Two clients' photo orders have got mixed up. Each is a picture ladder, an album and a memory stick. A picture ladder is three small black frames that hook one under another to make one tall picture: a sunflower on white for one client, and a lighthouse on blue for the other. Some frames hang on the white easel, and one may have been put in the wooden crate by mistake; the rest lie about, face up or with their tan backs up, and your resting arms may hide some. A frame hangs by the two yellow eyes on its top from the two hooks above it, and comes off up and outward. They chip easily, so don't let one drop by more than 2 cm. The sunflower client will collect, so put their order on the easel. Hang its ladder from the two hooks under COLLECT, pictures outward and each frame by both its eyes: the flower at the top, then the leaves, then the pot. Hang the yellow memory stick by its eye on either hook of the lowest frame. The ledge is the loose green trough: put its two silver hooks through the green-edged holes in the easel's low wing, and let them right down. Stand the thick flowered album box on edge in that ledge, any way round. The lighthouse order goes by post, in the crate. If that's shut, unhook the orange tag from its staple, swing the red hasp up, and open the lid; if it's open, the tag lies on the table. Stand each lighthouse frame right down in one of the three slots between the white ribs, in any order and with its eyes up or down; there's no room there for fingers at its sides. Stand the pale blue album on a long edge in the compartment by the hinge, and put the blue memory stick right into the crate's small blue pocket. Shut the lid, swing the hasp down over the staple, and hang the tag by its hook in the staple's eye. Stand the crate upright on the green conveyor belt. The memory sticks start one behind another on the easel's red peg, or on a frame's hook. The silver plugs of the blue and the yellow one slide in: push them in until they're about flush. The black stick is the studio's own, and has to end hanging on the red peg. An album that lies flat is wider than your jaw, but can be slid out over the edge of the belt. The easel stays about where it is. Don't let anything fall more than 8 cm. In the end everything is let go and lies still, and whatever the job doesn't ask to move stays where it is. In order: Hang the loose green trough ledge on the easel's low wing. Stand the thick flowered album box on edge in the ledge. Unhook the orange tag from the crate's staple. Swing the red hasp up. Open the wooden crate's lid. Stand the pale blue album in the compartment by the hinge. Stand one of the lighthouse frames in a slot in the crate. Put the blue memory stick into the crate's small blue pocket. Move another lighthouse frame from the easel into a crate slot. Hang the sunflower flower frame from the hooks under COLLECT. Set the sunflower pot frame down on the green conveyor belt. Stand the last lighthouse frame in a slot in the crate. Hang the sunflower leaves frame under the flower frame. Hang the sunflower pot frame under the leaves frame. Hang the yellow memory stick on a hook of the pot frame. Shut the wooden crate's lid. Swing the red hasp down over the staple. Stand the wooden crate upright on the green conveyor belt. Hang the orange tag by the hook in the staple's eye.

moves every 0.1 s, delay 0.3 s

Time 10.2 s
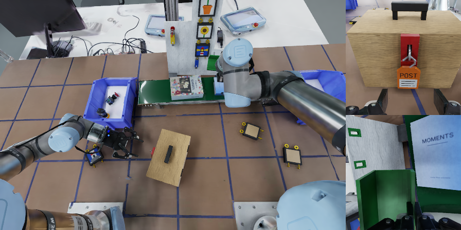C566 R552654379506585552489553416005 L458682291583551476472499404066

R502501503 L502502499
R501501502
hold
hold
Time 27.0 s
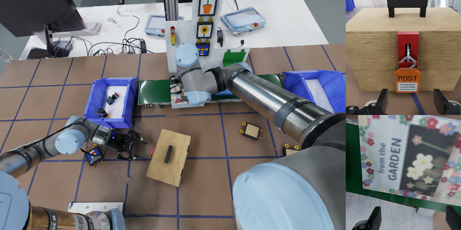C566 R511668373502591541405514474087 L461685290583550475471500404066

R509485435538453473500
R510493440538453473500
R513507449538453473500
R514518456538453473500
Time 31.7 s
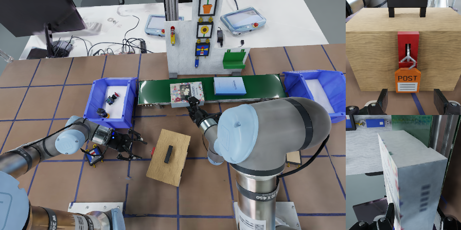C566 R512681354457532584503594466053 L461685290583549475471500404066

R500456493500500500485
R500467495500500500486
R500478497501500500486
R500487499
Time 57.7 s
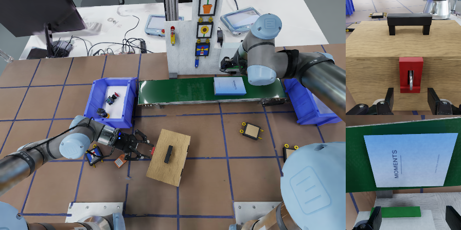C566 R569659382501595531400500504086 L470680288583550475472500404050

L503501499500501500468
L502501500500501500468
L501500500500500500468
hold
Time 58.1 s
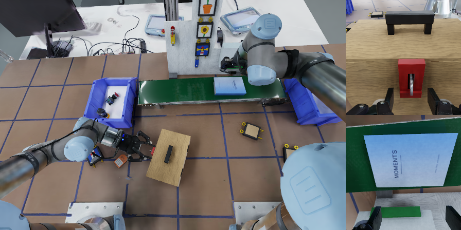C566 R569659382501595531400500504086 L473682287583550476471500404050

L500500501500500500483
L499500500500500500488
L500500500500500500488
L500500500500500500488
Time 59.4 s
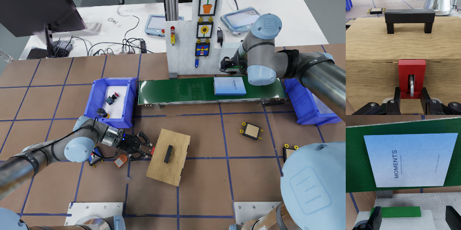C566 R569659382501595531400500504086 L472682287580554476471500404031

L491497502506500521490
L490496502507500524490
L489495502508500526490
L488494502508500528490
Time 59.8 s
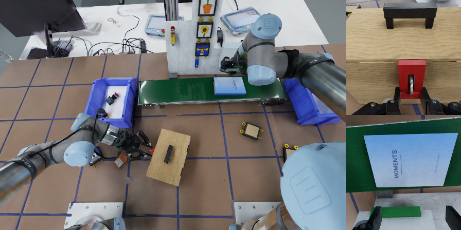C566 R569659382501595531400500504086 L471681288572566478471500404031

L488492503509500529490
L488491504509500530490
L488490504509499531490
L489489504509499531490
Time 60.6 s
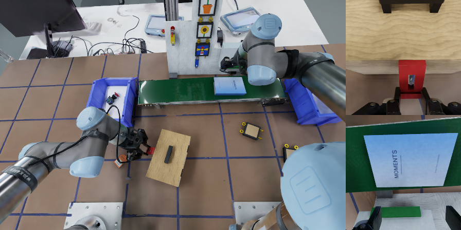C566 R569659382501595531400500504086 L466679289537592488471500404031

L495467502510500530490
L498460501510500530490
L500455501510500530490
L504451500510500530490
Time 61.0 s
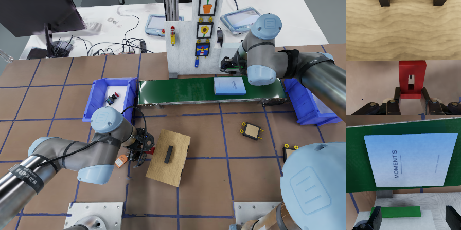C566 R569659382501595531400500504086 L463674290509600497471499404031

L507449499509500531490
L511449498509500531490
L513449497509500531490
L514455496509500528490
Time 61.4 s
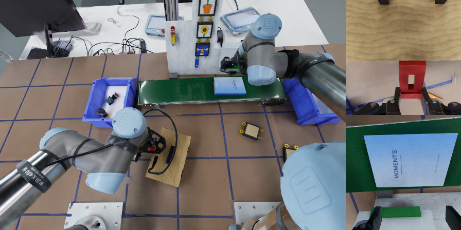C566 R569659382501595531400500504086 L463665290484599505471500404031

L514461496508500524490
L511472497506501517490
L508482498504501511490
L505490499502500506490
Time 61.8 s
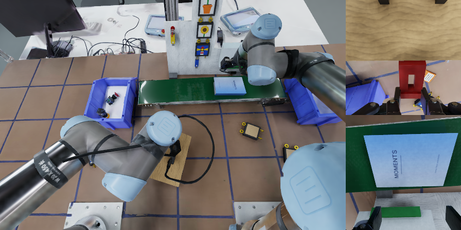C566 R569659382501595531400500504086 L465653289460591511471499404031

L503495500501500503490
L501497500
hold
hold
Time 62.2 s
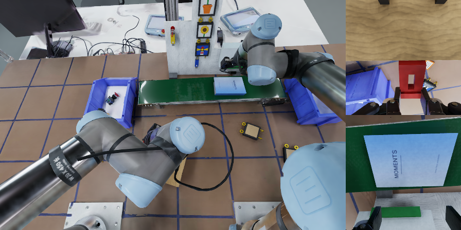C566 R569659382501595531400500504086 L467648289450585515471500404031

hold
hold
hold
L500501500500500500514
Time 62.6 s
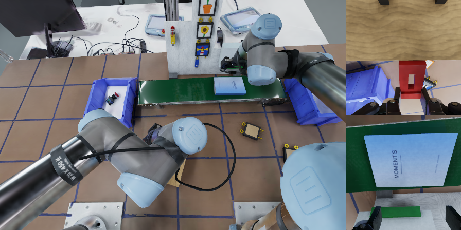C566 R569659382501595531400500504086 L468647289449585515471500404031

L500500500500500500514
L500500500500500500514
L500500500500500500514
L504494499500500500506
L508487498
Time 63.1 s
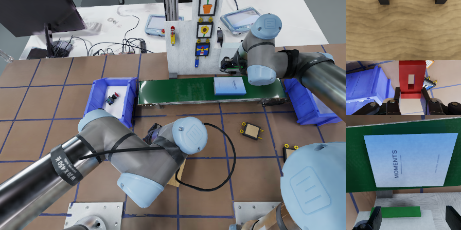C566 R569659382501595531400500504086 L468647289449585515471500404034

L513482498499500497500
L516479498498500494500
L515486503496500486494
L513493508494500479494
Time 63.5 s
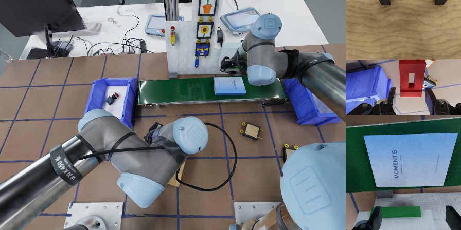C566 R569659382501595531400500504086 L468646289449585516471500404044

L511502516491500467485
L511508523488500457485
L511513527486500449481
L511514531485500444482
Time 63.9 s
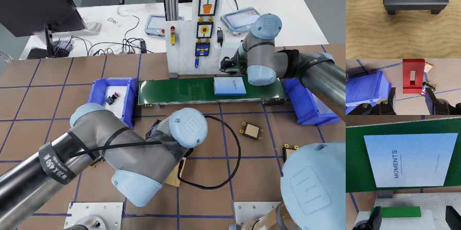C566 R569659382501595531400500504086 L472642289457590513471500404042

L512514533485500441480
L512513534485500440481
L511511532487500444484
L510509530488499448485
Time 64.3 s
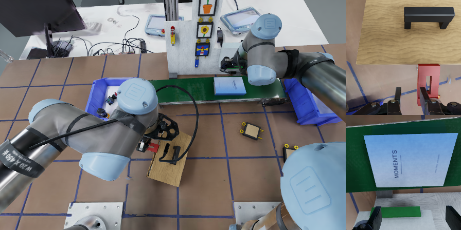C566 R569659382501595531400500504086 L474646294495600500471498404025

L515513522490499459493
L520518514493499469493
L523520506495499480495
L524522500497499488495
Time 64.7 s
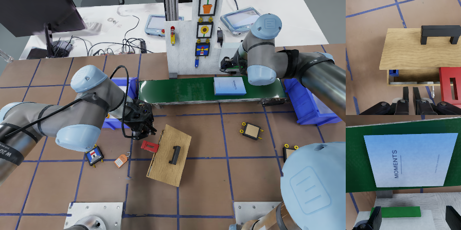C566 R569659382501595531400500504086 L478649302540591487470499404008

L519517498498500494500
L513512498
L508507498
L504504499
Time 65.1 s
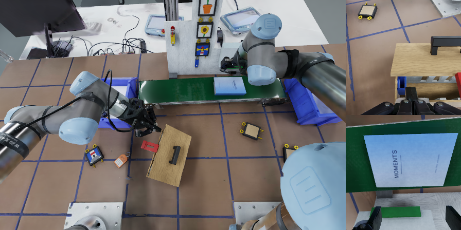C566 R569659382501595531400500504086 L483653304558580483471500404002

L502502499
L501501499
hold
hold
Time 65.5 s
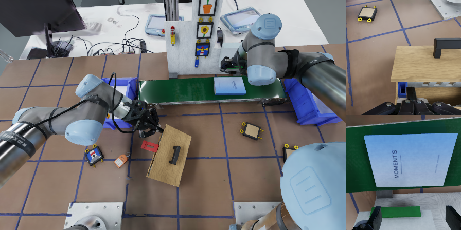C566 R569659382501595531400500504086 L485656304559579482471500404000

hold
L503496499
L507493498
L514485496501500504500
L519476495503500506500
L529468492504500512500
L537463490506500515500
L546463488507500519500
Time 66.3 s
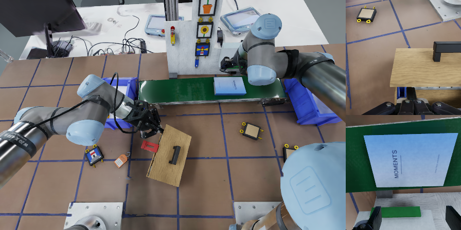C566 R569659382501595531400500504086 L487655303558579482471499404000

L553464486507500521500
L558471485508500522500
L562477484508500523500
L564488483508500523500
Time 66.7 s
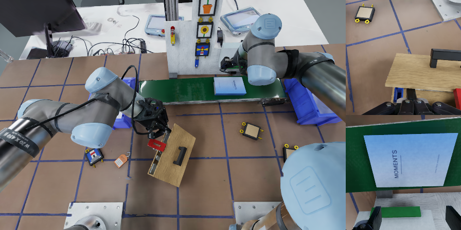C566 R569659382501595531400500504086 L495647300549586484471499404000

L565496483508500523500
L561505483508500522500
L557512485507500521500
L545514487506500517500
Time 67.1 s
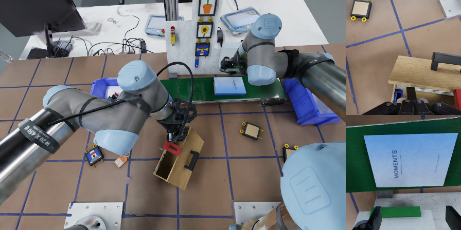C566 R569659382501595531400500504086 L509642296531594490471499404000

L535513491505500513500
L520502495503500509500
L508490498502500505500
L494478501501498503500
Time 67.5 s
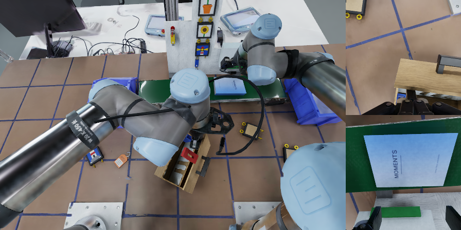C566 R569659382501595531400500504086 L522644292514599495471500404000

L484470503500495502500
L471475502499489501500
L460483502499482501500
L443497501497472502514
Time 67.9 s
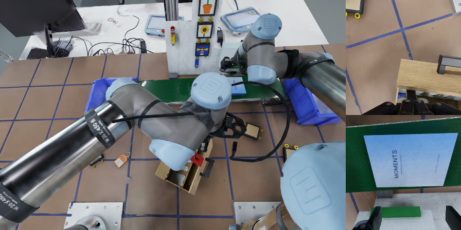C566 R569659382501595531400500504086 L525644291509600497471500404000

L428509499496463503511
L413518498495455504520
L403523497495450504520
L397525497495446504517
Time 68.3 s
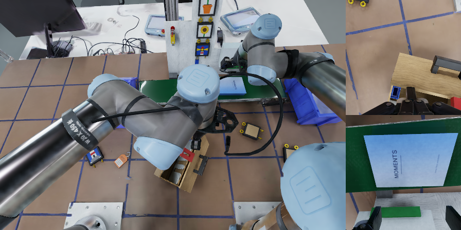C566 R569659382501595531400500504086 L517639292508600497484498401000

L394527496494444504518
L392528495494443505519
L392528495494443505518
L391528495494442505519
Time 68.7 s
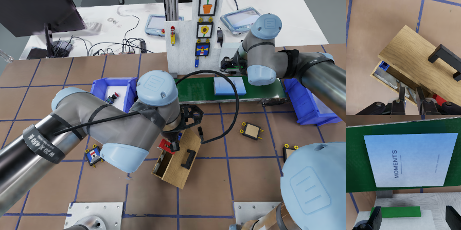C566 R569659382501595531400500504086 L495644292506600495524494403020

L391528495494442505518
L391528495494442505520
L391529495494442504518
L391529495494442504519
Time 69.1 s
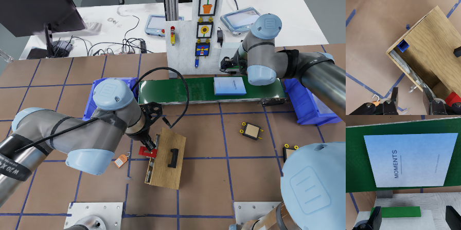C566 R569659382501595531400500504086 L469651291505600493566491425038

L391529495494442504518
L391528495494442505519
L391528495493442505518
L393528495493443505519
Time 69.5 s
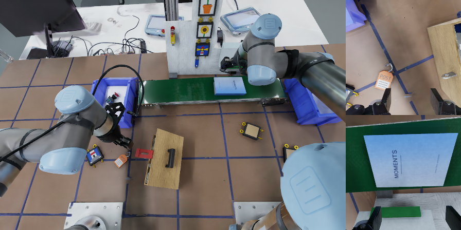C566 R569659382501595531400500504086 L443658291505599490593491465057

L394527495494444505518
L406526495495450504512
L417525495495456504512
L438530494496467503500
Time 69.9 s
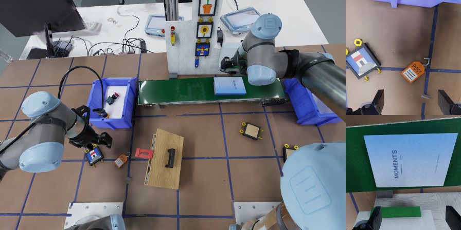C566 R569659382501595531400500504086 L417665291507599487599495513075

L456535494497476502500
L474537494498485501500
L486536494499491501500
L493527496500496500500
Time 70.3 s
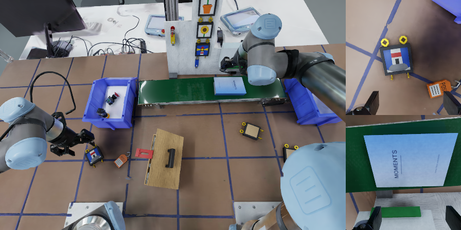C566 R569659382501595531400500504086 L396672290509599486587499549087

L497518497
L498510498
L499505499
L499502500
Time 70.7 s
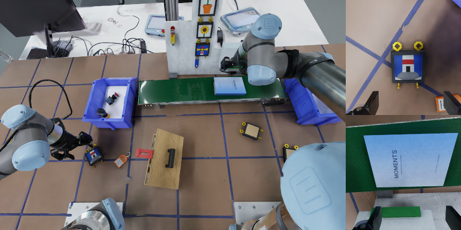C566 R569659382501595531400500504086 L392680289510598486582500557087

hold
hold
hold
hold
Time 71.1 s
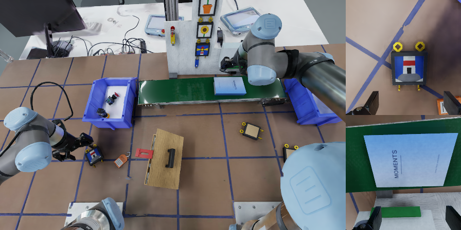C566 R569659382501595531400500504086 L392682288510598486582500557087

L506496501501501498500
L513492503501503496500
L530482507503507491492
L545474511505511486493
L563464515507516480485
L576456517508519475485
L586450519509521472485
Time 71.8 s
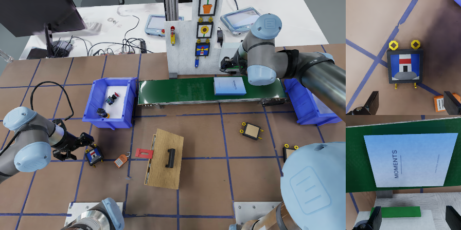C566 R569659382501595531400500504086 L395681289513598487583496555087

L591447520509523471485
L594445520510523470485
L595444520510524470486
L595444520510524469485
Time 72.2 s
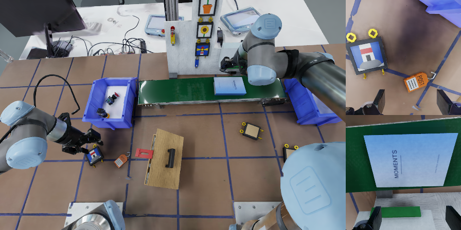C566 R569659382501595531400500504086 L411671293530595489588477542072

L595444519510524469485
L594445519509523469485
L593445519509523470485
L584451517508521473489
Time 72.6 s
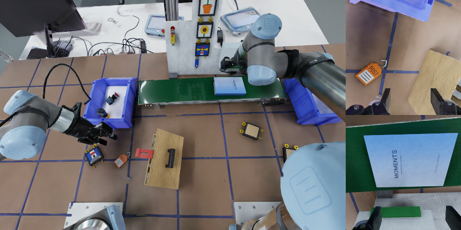C566 R569659382501595531400500504086 L434658297551585488585452521058

L575457515508518476490
L564473509506514482500
L556487504504510486500
L546500499502506491500
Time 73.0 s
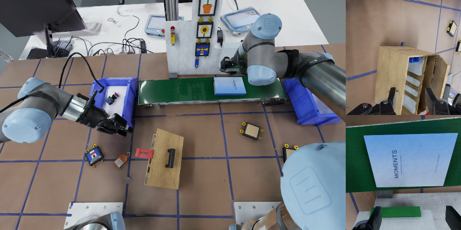C566 R569659382501595531400500504086 L456646302568572482573432502044

L538509496501504495500
L526510496501502497500
L517508496
L509505498
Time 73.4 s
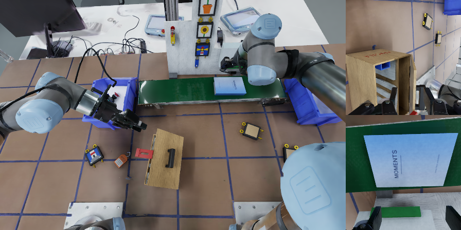C566 R569659382501595531400500504086 L470641303575563478563423493040

L505502498
L503501499
hold
hold
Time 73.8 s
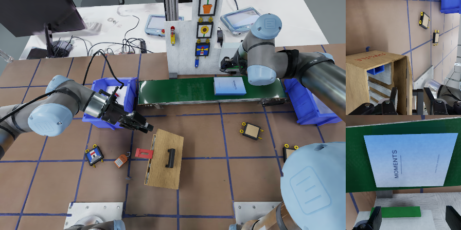C566 R569659382501595531400500504086 L475643302575562478562422491040

hold
hold
hold
L504504499
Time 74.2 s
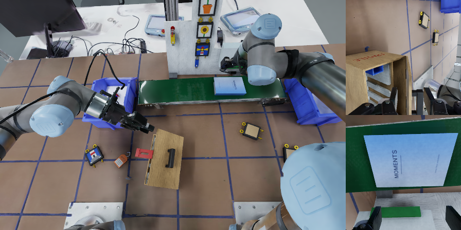C566 R569659382501595531400500504086 L475644302575562478562422491040

L510508498500500501500
L519515497
L526520495500500502500
L527521495
L525520494
L520516495
L515512496
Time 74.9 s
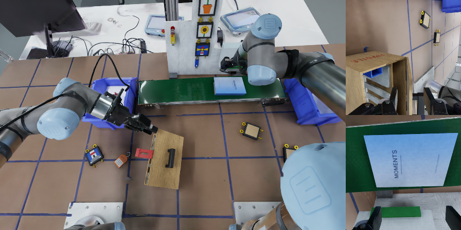C566 R569659382501595531400500504086 L479646301575562478562422491040

L510508497
L506505498
L503503499500500500460
L502501500500500500460
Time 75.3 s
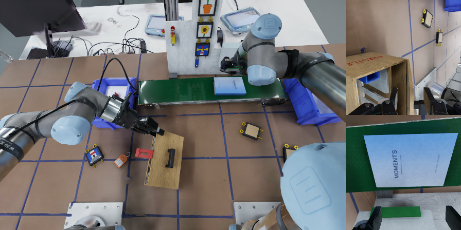C566 R569659382501595531400500504086 L484651300574563478563423491040

L501501500500500500460
hold
L500500500500500500475
L500500500500500500489
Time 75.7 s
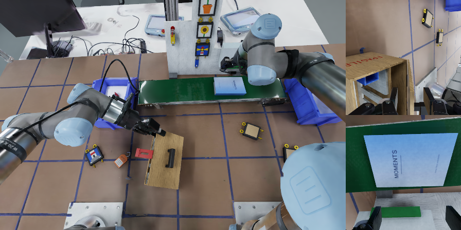C566 R569659382501595531400500504086 L485651299574563478563423491032

L500500500500500500494
L500500500500500500494
L500500500500500500494
hold
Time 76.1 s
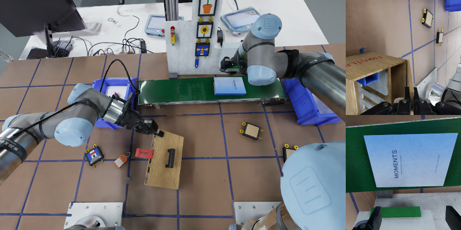C566 R569659382501595531400500504086 L485652299574563478563423491006

L502498500501500504494
L504495500501500507494
L508491499502500514494
L512487499503501519494
L517484498504500525494
L521482498504500529494
L522482498504500530494
L523483498505500530494
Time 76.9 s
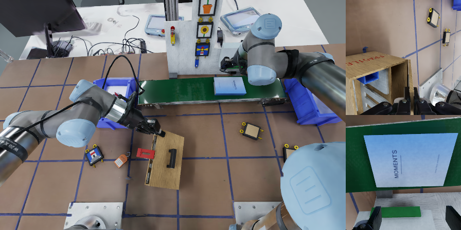C566 R569659382501595531400500504086 L487651299569568478568428491006

L520486498504500526494
L517489499504500522494
L512493499503500515494
L507495500502500510494
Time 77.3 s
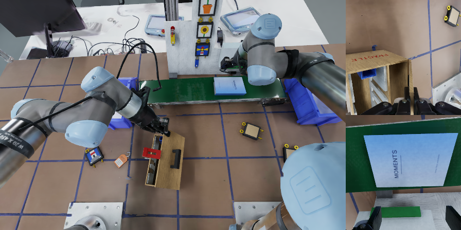C566 R569659382501595531400500504086 L492646298549585480585449488006

L504497500501500505494
L502498501
hold
hold
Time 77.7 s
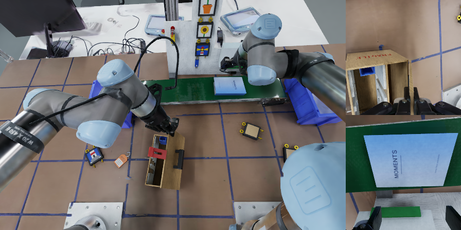C566 R569659382501595531400500504086 L496645298536592483591462487006

hold
hold
hold
hold
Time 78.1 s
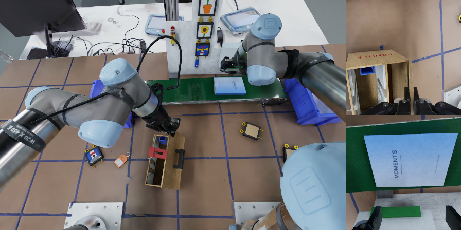C566 R569659382501595531400500504086 L496644298534592483592463487006

hold
L503499499500500504494
L506498499501500507494
L512497498502500514494
L517496497503500520494
L523496497503500526494
L527497496504500530494
L529498495504500533494
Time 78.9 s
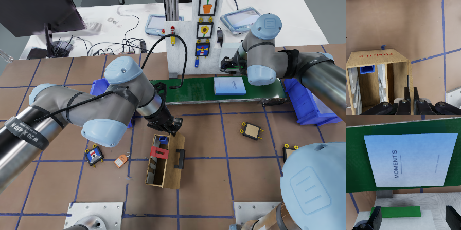C566 R569659382501595531400500504086 L497644298529594484594468486006

L531500495505500535494
L531503495505500535494
L532505495505500536494
L531508495505500536494
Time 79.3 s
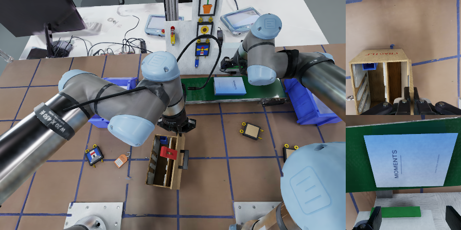C566 R569659382501595531400500504086 L503643297507599487599491486006

L531511495505500536494
L529513495505500535494
L527515496504500534494
L522515496504500529494
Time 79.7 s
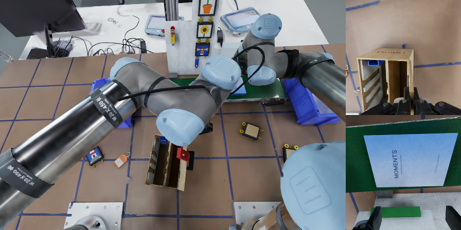C566 R569659382501595531400500504086 L511643296478597491597521486006

L518514497503500524494
L511511498502500517494
L506508498501500511494
L503506499500500506494
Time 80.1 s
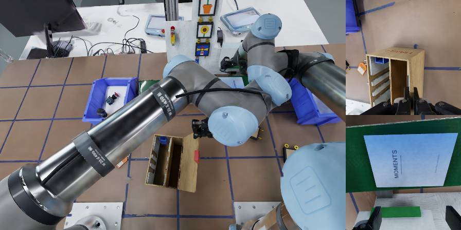C566 R569659382501595531400500504086 L517645295455589495589544488006

L500500500500500500494
L500500500
hold
hold
